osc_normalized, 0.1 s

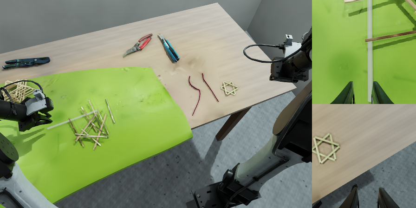R 296 -506 163, 30 -13 -95, -41 -91 -1, 22. L 408 311 56, 10 -48 -87, -99 -15 -2, 21. Camera 0 8 717, 48 -13 -87, -26 -96 0

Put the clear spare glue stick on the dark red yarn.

[0.000, 0.000, 0.000, 0.000, 0.000, 0.000, 0.55, -0.001, 0.000, -0.029, -0.013, -0.005, 0.001, 0.55]
